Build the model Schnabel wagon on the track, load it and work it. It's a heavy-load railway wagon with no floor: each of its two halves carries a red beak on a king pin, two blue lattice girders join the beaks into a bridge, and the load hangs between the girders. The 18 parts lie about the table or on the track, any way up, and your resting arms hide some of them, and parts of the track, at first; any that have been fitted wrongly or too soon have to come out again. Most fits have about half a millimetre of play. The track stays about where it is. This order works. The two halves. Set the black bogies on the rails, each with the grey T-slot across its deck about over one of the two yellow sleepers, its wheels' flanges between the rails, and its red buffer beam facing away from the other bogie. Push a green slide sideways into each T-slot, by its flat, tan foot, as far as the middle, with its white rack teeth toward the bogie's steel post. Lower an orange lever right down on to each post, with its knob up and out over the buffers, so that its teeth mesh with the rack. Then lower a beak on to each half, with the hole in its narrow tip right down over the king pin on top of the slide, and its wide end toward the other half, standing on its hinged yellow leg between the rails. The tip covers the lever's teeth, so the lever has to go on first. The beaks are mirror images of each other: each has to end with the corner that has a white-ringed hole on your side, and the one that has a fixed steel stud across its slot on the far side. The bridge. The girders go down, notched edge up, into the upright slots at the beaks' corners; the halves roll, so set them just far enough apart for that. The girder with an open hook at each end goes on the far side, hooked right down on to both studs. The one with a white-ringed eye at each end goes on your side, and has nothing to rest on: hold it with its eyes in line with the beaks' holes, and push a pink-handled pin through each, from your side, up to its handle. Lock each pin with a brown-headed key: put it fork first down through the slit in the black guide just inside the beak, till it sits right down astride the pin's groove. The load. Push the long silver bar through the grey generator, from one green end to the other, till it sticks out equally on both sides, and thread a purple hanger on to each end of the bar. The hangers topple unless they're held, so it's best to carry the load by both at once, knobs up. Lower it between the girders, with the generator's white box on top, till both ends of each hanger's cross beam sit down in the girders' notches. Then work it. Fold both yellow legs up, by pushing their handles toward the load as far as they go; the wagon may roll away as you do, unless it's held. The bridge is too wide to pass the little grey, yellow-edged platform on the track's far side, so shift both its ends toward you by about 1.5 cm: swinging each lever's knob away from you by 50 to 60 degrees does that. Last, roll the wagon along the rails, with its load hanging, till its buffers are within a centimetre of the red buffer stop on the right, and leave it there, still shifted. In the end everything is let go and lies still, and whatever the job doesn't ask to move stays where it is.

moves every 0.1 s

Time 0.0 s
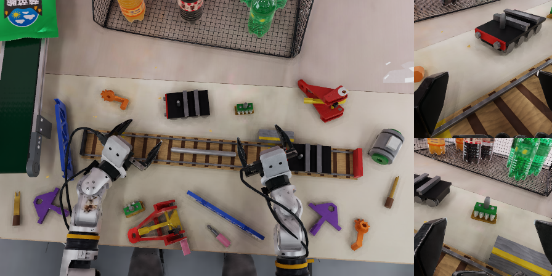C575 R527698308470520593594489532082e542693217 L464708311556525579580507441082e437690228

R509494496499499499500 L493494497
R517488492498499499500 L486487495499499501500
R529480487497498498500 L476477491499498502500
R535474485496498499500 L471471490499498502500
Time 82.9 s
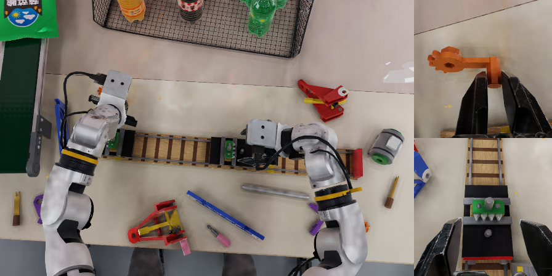C575 R517696298429570506508499600054e558666248 L449706329499582557596518476012e439660263

L498477502501500501490
L494464506505501503490
L491458510507501504490
L486449516512502506490
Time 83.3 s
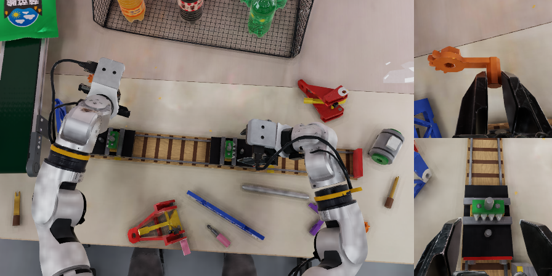C575 R517696298429570506508499600054e558666248 L447695331497579562595522477012e437656263

L482444520515502508490
L478441522518503512490
L479439523520504514490
L482438522521506516490
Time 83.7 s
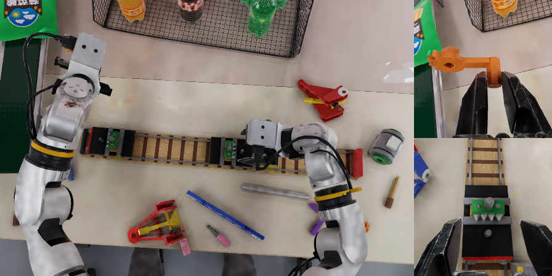C575 R517696298429570506508499600054e558666248 L440671340492560579591538481012e434646263

L483436521522508517490
L488435519523511519490
L491434517523512521490
L499434512523514523490
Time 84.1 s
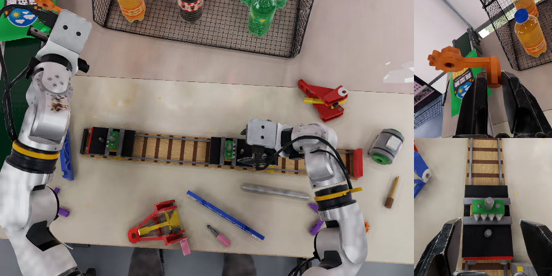C575 R517696298429570506508499600054e558666248 L436647347493534594578561484012e432640261

L504435509522516525490
L509442503520517527490
L516446500518518529490
L520458495515519530490
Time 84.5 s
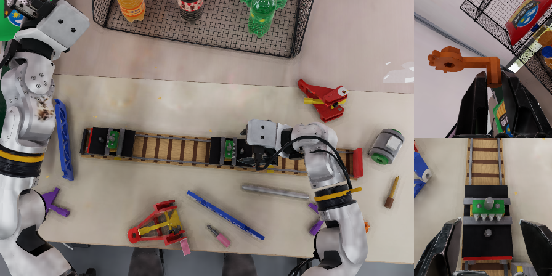C575 R517696298429570506508499600054e558666248 L440625348508508599553584489012e429636258

L524467491513519531490
L526480487511519531490
L527487485509519532490
L529498483506520533490
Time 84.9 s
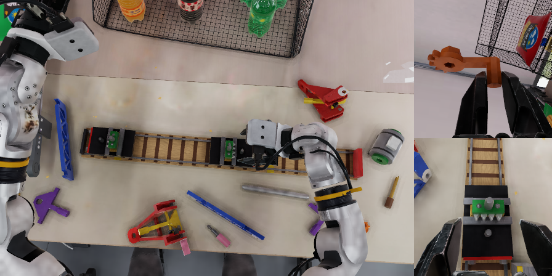C575 R517696298429570506508499600054e558666248 L447617344526501596522597493012e427634256

L529506482504520533490
L522518480501518533490
L518524479500517534490
L513533478498516534490
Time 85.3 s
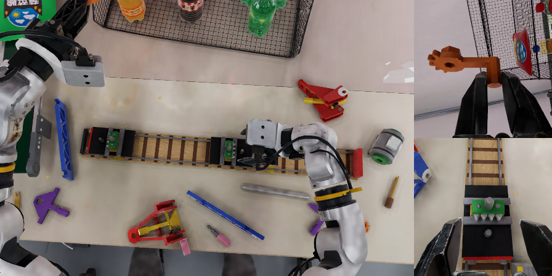C575 R517696298429570506508499600054e558666248 L456621335548513587476597499012e424632253

L510539477496515535490
L503547476494514535490
L499550476494513535490e493504494
L490555475492512535490e493505493
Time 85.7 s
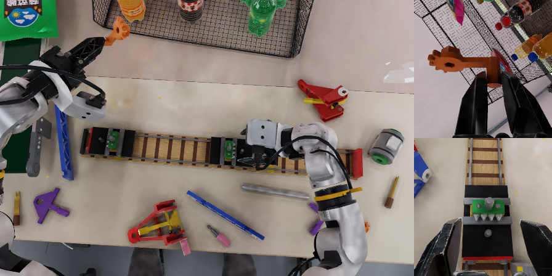C575 R517696298429570506508499600054e558666248 L457637326552540576438578502012e422631250

L485555475491511535490
L477556474491510534490
L471561475489508534490
L465562475489507533490
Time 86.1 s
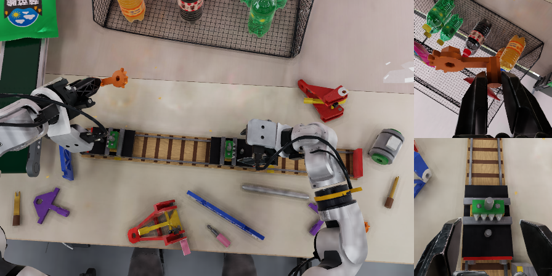C575 R517696298429570506508499600054e558666248 L449656317538565565412547505012e419633246

L463561475488506532490
L461561476489504530490
L461560478490503528490
L466556483492502522490
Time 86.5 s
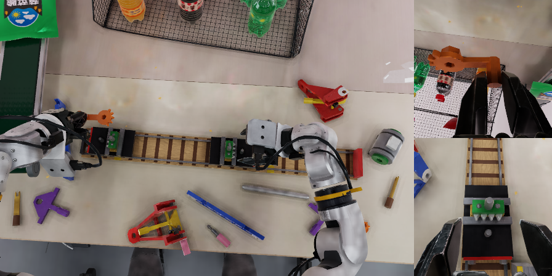C575 R517696298429570506508499600054e558666248 L438674309518581555402517507012e417634243

L471551488494501518490
L479542493496500512490
L485536496498499508490
L490527499499499504490
